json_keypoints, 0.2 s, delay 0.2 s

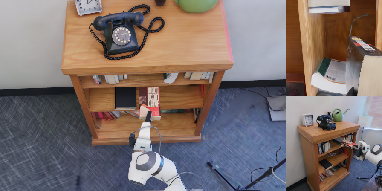R 471 55 482, 98 -18 -9, 9 -1 100, 28. Camera -211 91 2061, 45 0 -89, -1 -100 0
{"arm": {"points": [353.8, 76.8, 492.6, 469.3, 55.7, 458.1, 473.5, 55.1, 505.8]}}

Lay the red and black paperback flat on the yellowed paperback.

{"arm": {"points": [400.5, 123.3, 381.4, 516.9, 105.5, 356.3, 519.3, 104.6, 376.1]}}
